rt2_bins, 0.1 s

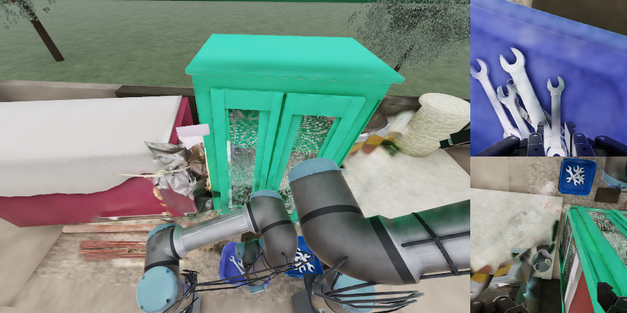R 267 -529 996, 49 -1 -87, -1 100 -2, 88. L 194 -50 39, -13 15 -98, 22 -96 -18, 28. Camera -83 63 1327, 68 0 -73, 0 -100 0

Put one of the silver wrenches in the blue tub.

0 128 128 128 128 128 128 0 128 128 127 128 128 128 174
